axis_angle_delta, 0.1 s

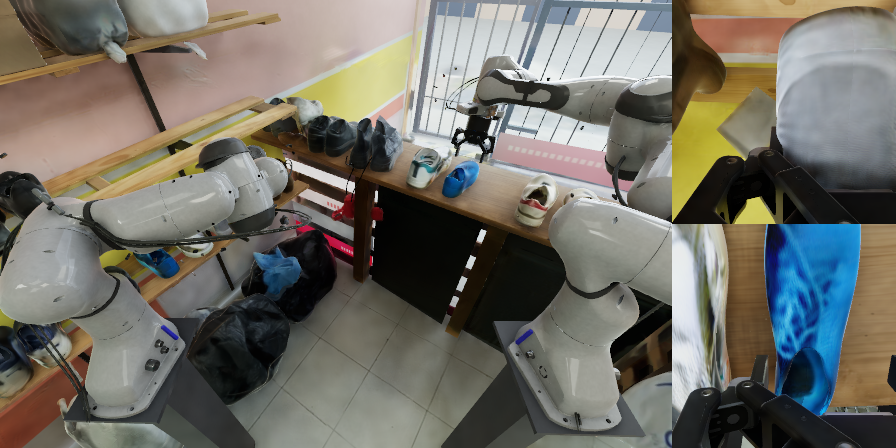R 699 -466 106, -16 8 -98, -58 -81 2, 88. L 721 458 -32, 46 48 -74, -78 62 -8, 66. Camera -331 -22 720, 74 5 -67, 3 -100 -4

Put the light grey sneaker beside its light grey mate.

right position: 0.0 0.0 0.0; rotation: 0.85 -0.49 0.18 0.1; gripper: 8.8
left position: 0.2 1.5 -2.5; rotation: 0.66 0.44 0.61 1.4; gripper: 2.7
